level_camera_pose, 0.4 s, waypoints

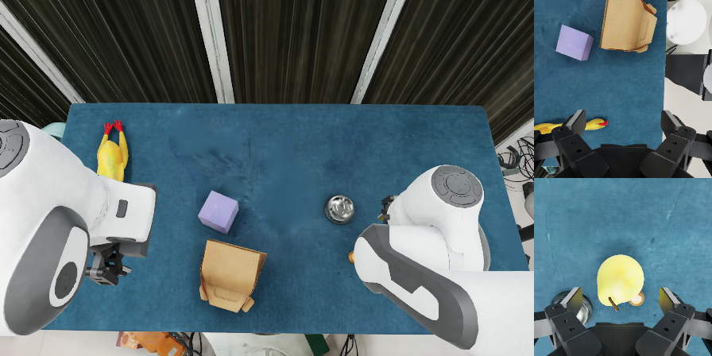R 260 790 184, 0 100 1, -1 1 -100, 85. L -228 581 131, -1 100 0, -6 0 -100, 85. Camera 890, 0 92 38, 100 0 0
R565698296500600501499501400085 L443645283499600500494500400085

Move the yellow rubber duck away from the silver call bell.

R565709297500600501499501400085
